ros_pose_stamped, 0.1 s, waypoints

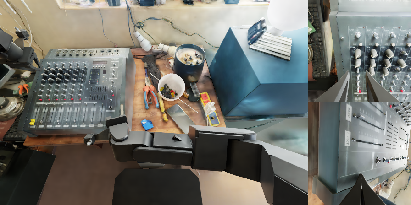R 429 173 114, 72 36 -59, 61 9 79, 0. L 620 507 195, 20 -1 -98, 1 -100 1, 28. Base. Camera 220 24 611, 50 0 -87, 0 -100 0
right_pose: {position: {x: 0.4286, y: 0.1728, z: 0.1144}, orientation: {x: 0.540, y: 0.711, z: 0.405, w: 0.198}}
right_gripper: {position: 0.0000}
left_pose: {position: {x: 0.6199, y: 0.5074, z: 0.1947}, orientation: {x: 0.995, y: 0.006, z: 0.102, w: 0.003}}
left_gripper: {position: 0.0277}
base: {forward: 0.0000, left: 0.0000, turn_left: 0.000}

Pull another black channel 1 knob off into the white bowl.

right_pose: {position: {x: 0.4240, y: 0.1692, z: 0.1044}, orientation: {x: 0.541, y: 0.717, z: 0.393, w: 0.197}}
left_pose: {position: {x: 0.6203, y: 0.5086, z: 0.1896}, orientation: {x: 0.995, y: 0.007, z: 0.103, w: 0.003}}
left_gripper: {position: 0.0286}
base: {forward: -0.0001, left: 0.0004, turn_left: 0.001}
